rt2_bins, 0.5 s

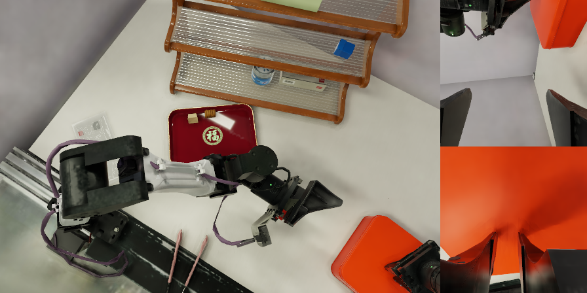R 265 -392 77, 20 -7 -98, -40 -92 -1, 22. L 301 -169 151, -4 -99 -12, 2 12 -99, 86. Camera 150 -2 761, 23 14 -96, 51 -86 0

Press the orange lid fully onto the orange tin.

0 131 120 130 130 131 126 189 128 128 128 128 128 128 0
